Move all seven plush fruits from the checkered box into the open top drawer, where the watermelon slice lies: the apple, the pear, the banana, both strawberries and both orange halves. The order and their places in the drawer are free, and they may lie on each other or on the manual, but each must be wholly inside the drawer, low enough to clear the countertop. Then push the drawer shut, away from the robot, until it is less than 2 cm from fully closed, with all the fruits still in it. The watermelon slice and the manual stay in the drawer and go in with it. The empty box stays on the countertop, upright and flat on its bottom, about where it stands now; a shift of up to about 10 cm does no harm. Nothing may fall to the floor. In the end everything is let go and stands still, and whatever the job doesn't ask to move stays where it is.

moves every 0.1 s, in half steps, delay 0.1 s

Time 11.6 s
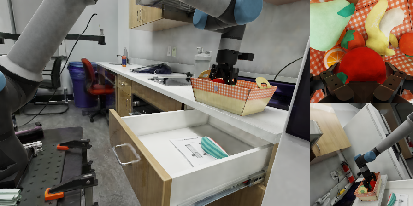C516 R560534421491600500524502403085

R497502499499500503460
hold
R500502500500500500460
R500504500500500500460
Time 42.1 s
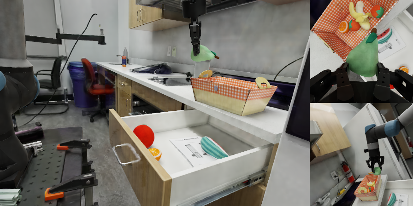C516 R533498413521596518479522405045

R482764467480468513490
R480700475485476510490
R452734462483470514490
R415778448478462519490
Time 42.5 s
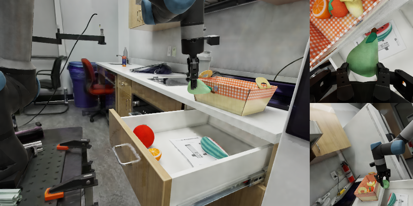C516 R532528409514598512490514401045

R422740453481466515490
R392760443478460519490
R413686456484470513490
R402680453485470515490
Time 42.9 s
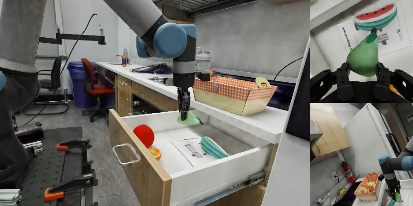C516 R523558404507600506504505400045

R412644459489476513490
R434604470491482509490
R455568479495488507490
R474538489497494504490
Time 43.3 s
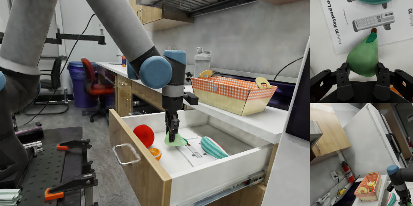C516 R513575399501600501514501401045

R487520493
R494510497
R497506499
R497504499
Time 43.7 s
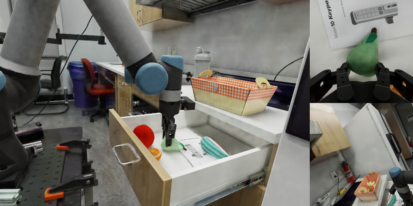C516 R511579398500600500516500401045

hold
hold
hold
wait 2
R503498501500500500529
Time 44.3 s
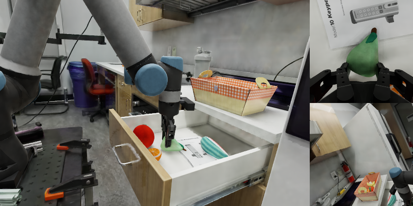C516 R510579398500600500516500401045

R503496501500500500529
R503494501500500500529
R503494501500500500529
R503466501500500500521
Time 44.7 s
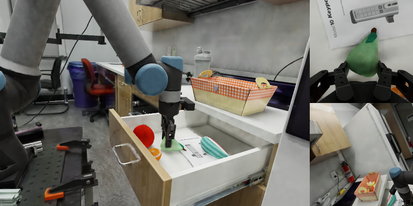C516 R510579398500600500516500401059

R503440501500500500508
R509398504
R515364508
R536344517504486498500
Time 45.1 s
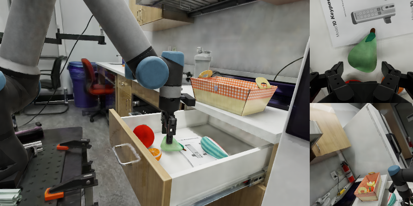C516 R511574398499600500516500401073

R554332525507472496500
R549368524507472496500
R562370530509464495500
R574372535512460496500
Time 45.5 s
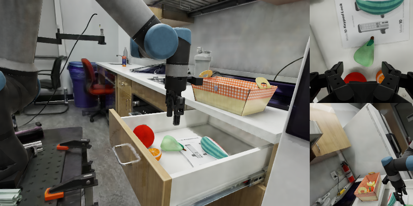C516 R515556400500600502524502403074

R588364541513456495500
R597356545515452494500
R579386537512462496500
R582382538512460496500
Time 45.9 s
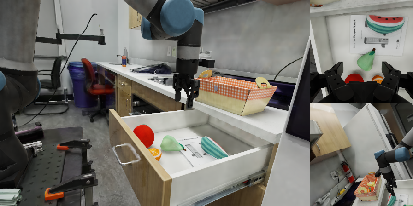C516 R525541405501600507541506409074

R583380539512458496500
R591370542513456495500
R600360546513454495500
R605356548513454495500
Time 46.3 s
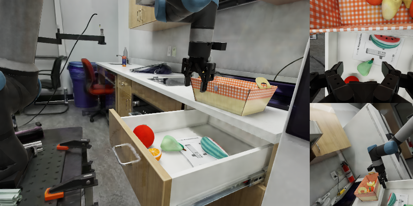C516 R535527409501599511556509417074

R582388538510466497500
R583388539510466497500
R583396539512462496500
R591396542513454495500
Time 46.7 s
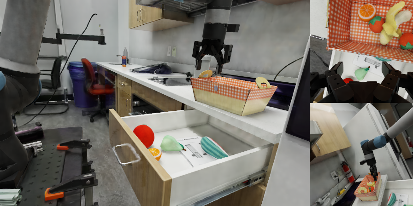C516 R547511415500599516570512429074

R573420534512462496500
R551444523508472498500
R528468514506484499500
R515484508502492499500
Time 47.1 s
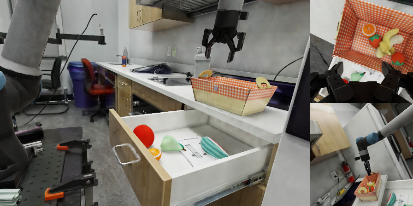C516 R555502418499598520579513440074

R507492505
R504496503
hold
hold
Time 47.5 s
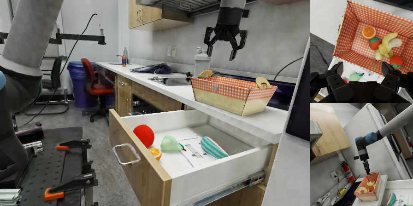C516 R556501419498598521581513442074

hold
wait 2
R523548522500496500500
R568654570501488497500
R600762619499478494500
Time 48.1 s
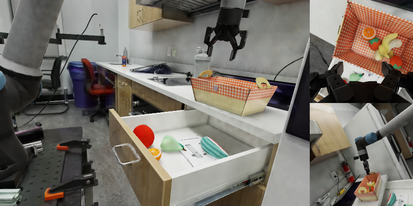C516 R557502420498598521581513443074

R591740610499480494500
R566688585500484496500
R549666574500486496500
R530612547501492497500
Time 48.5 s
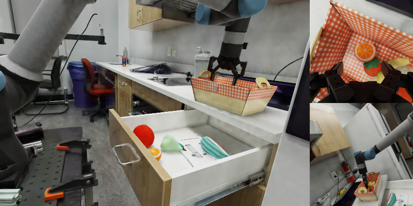C516 R567528432499598520585512449074

R520576532501494497500
R512546518
R506522511
R503510505
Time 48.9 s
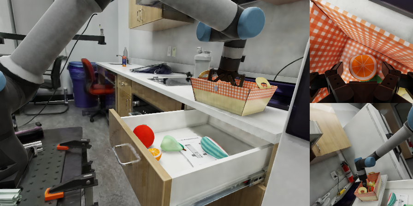C516 R570539436499598520587511452074

R501506502
hold
hold
hold
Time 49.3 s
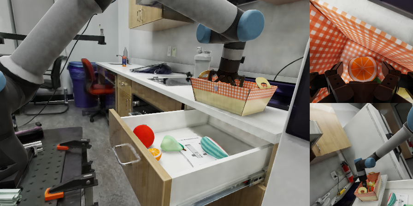C516 R571540437500598521587511452074

hold
hold
R499500498500500500460
R500498500500500500460
R500498500500500500460
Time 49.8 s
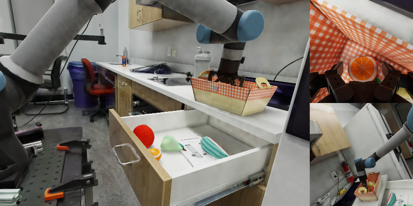C516 R570541437499598521587511452073

hold
R500498500500500500460
R500498500500500500460
R500498500500500500460
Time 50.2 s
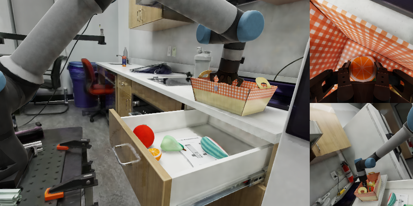C516 R570541437499598521587511452040

R502498499500500500460
R502498499500500500460
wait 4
R499474494
R498450488
R490414469500498500490
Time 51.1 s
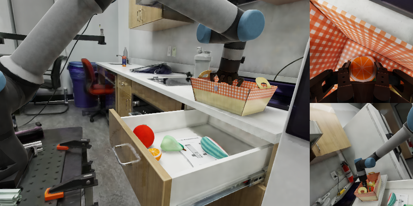C516 R570540437499598520587511452040

R481382451499496498490
R464372429496486497490
R449370409494478497490
R436378394494472497490
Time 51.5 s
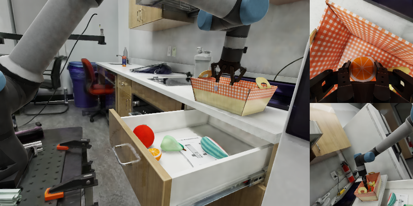C516 R569528431499598520588510454040

R426388383491468496490
R419394375491466496490
R416400373491466496490
R413402372491464496490
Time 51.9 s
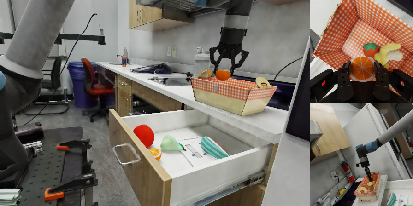C516 R561514418498599517593508465040

R412404370491464496490
R431428401494474497490
R452450433495482498490
R470472462497490499490
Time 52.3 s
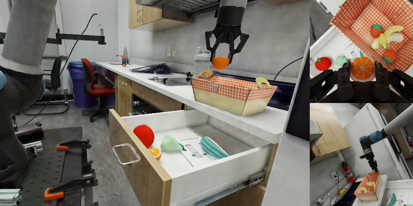C516 R551503404498599513597505478040

R482486480
R490494490
R494498494
R496500497
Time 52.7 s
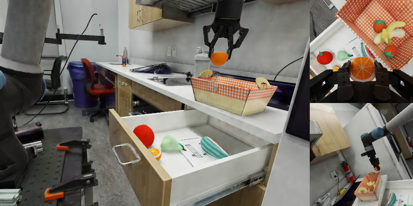C516 R549500400498599513598505481040

hold
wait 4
R503510496
R508538482499494498490
R512582459496488497490
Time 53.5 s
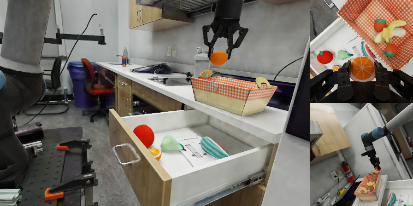C516 R548501400498599512598505481040

R515632431495482496490
R509682402493474495490
R495724378493468495490
R491684398494474497490
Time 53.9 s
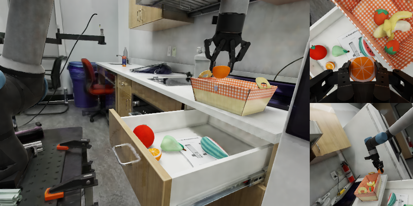C516 R550514393499599510599502488040

R470702385494470497490
R447714376491468496490
R450672400494474497490
R428686391492470498490
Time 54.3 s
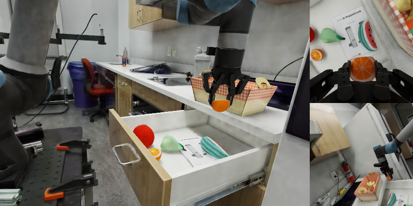C516 R547538379500600507600500500040

R403690388492468498490
R381694385490464499490
R399652409493472499490
R389638417493472499490
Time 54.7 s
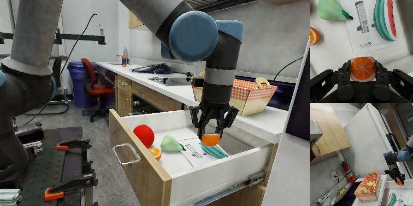C516 R537560366500600504599499513040

R389620428494476501490
R394604439494478501490
R411580453496482500490
R437554468496488502490
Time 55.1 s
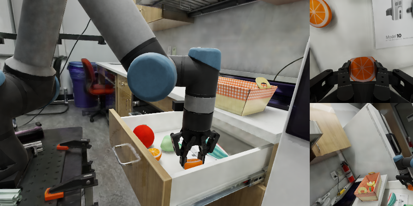C516 R523576356500600501597500525040

R463532481498492501490
R479518491
R490510494
R495506496
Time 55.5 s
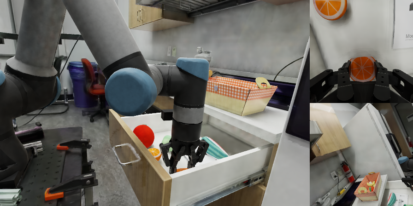C516 R519580354500600500596500528040

R496504497
R499504498
hold
hold
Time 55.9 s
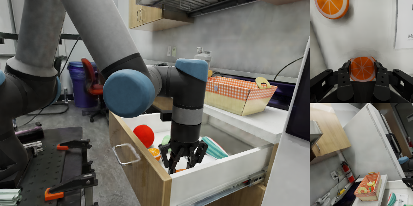C516 R518580354500600500596500528040

hold
hold
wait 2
R501496502500500500528
R501496502500500500528
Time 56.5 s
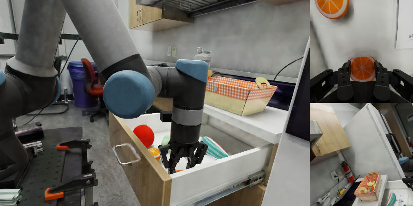C516 R518580354500600500596500528040

R501494502500500500528
R501494502500500500528
R502466499500500500522
R502438499499500498508
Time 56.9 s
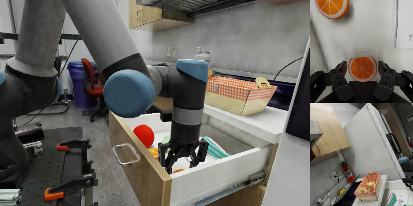C516 R518580354499600500596501528065

R507396508
R514362517
R529346541500494500500
R543342563500490500500
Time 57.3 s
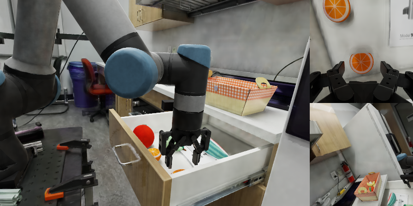C516 R519570355500600500596500528069

R538378557500492500500
R548384572500490500500
R556388583500488500500
R568382597500486500500
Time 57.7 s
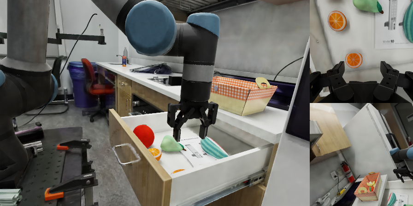C516 R524554362500600500595501531069

R575374610500484500500
R560400586500488500500
R560400590500488500500
R562398594500488500500
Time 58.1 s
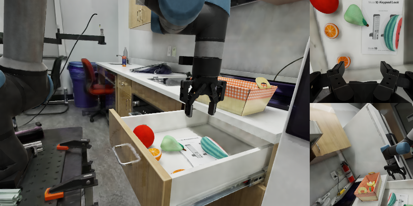C516 R532540373500600500593500537069

R569390603500486500500
R576382611500486500500
R559408589500488500500
R563408591500488500500
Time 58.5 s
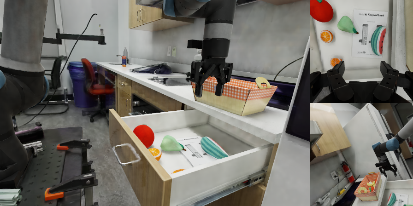C516 R542526386500600500591500542069

R566408596500488500500
R575402610501486502500
R582396619501484502500
R565418595501488502500
